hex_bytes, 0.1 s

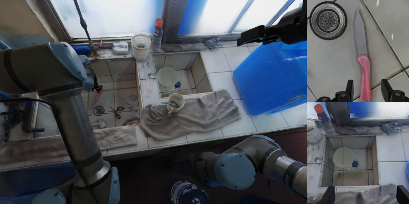R 333 312 351, -8 86 51, 99 1 14, 87. L -357 964 494, -4 99 -10, -92 0 38, 44. Camera 740, 7 92 39, 100 -8 0

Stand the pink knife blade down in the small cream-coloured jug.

8008008008008008000107F480388B8067E97F27E2
